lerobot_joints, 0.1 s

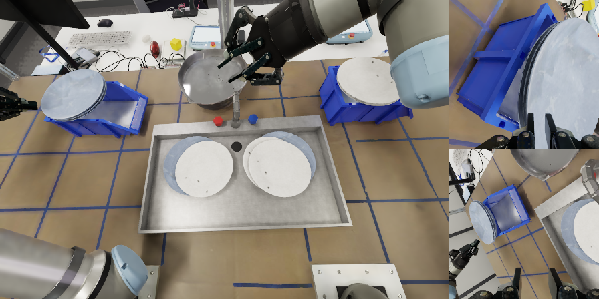R joints 94 -90 95 -114 -45 43, 520 -9 424, 18 72 -67, -44 -55 -71, 31. L joints -38 -124 -70 -94 47 27, 646 701 207, 40 -60 -69, 38 -58 72, 14. Camera 227 -10 687, 41 4 -91, -2 -100 -6
{"right_j1.pos": 94.3, "right_j2.pos": -90.2, "right_j3.pos": 95.0, "right_j4.pos": -114.3, "right_j5.pos": -44.8, "right_j6.pos": 43.0, "right_grip.pos": 36, "left_j1.pos": -37.6, "left_j2.pos": -124.3, "left_j3.pos": -70.2, "left_j4.pos": -93.5, "left_j5.pos": 46.8, "left_j6.pos": 27.2, "left_grip.pos": 16}

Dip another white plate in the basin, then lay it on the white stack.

{"right_j1.pos": 94.3, "right_j2.pos": -90.2, "right_j3.pos": 95.0, "right_j4.pos": -114.3, "right_j5.pos": -44.8, "right_j6.pos": 43.0, "right_grip.pos": 35, "left_j1.pos": -36.6, "left_j2.pos": -124.2, "left_j3.pos": -67.5, "left_j4.pos": -97.4, "left_j5.pos": 47.4, "left_j6.pos": 28.3, "left_grip.pos": 36}
